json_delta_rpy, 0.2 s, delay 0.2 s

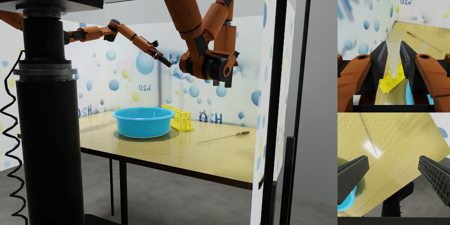R 368 -391 220, -3 1 -100, -70 -71 2, 73. L 637 -49 288, 20 -79 -58, -97 -25 0, 19. Camera -532 -668 308, 87 46 -19, 47 -88 0

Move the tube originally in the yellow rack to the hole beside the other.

{"left": {"position": {"x": -19.6, "y": -22.7, "z": -1.1}, "rotation": {"roll": 0.2, "pitch": 0.1, "yaw": -2.7}, "grip": 0.00}}
